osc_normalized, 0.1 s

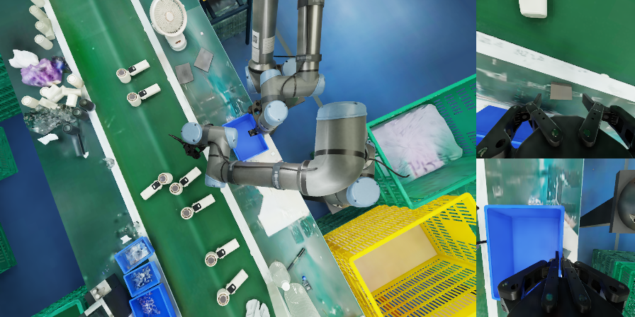R 227 -146 80, 7 -10 -99, -100 0 -7, 4. L 442 -210 38, -16 -6 -98, 33 -94 0, 88. Camera 434 58 1071, -6 -13 -99, -90 44 0

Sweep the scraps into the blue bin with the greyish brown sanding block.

[0.000, 0.000, 0.000, 0.000, 0.000, 0.000, 1.00, -0.001, 0.002, -0.025, 0.000, -0.001, 0.021, -0.89]
